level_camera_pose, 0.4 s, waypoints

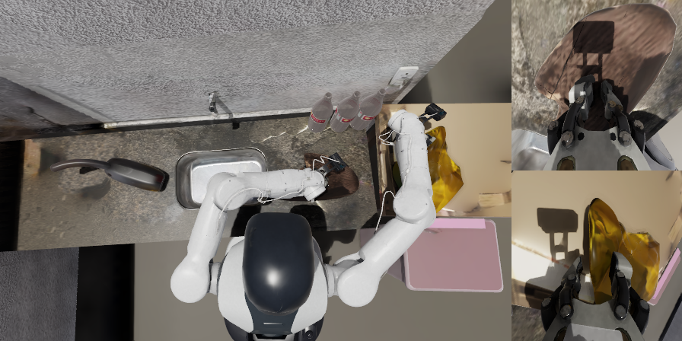R 618 1248 360, 63 78 4, 52 -38 -77, 50. L 215 1308 216, 36 90 26, 56 1 -83, 10. Camera 1357, -6 98 19, 100 6 0
R655812340563578504552462423050 L554827304536590526556501417010

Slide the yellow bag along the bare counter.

R654812340563578504552462424000 L553827303537590524556500417000
